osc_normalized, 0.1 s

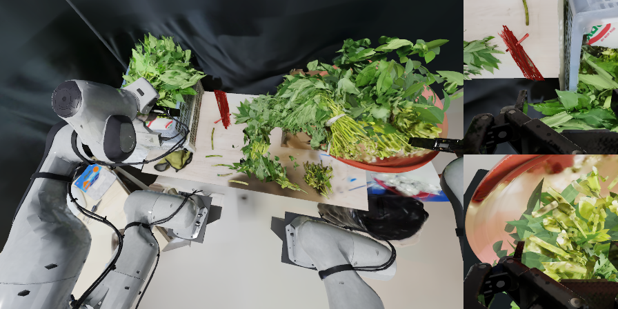R 350 -510 409, 50 -3 -86, -1 100 -4, 88. L 353 358 398, 48 1 -88, -2 100 0, 88. Camera 64 -1 917, 29 14 -95, 18 -98 -9

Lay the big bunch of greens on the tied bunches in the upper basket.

[0.000, 0.000, 0.000, 0.000, 0.000, 0.000, -1.00, 0.007, -0.050, 0.001, -0.001, 0.013, -0.012, -1.00]
